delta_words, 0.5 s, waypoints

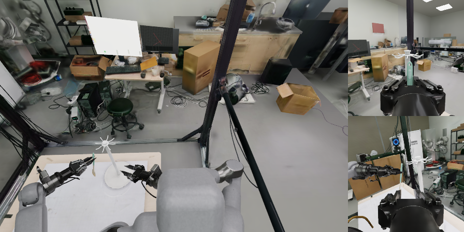R -252 872 423, -88 26 39, 44 17 88, 33. L -438 880 491, 69 13 71, 71 2 -70, 15. Camera 1249, 2 73 68, 100 -2 0

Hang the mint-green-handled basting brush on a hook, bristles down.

R right 0 tipaway 0 open 1 L left 5 up 2 away 4 tipnear 1 cw 1 close 15
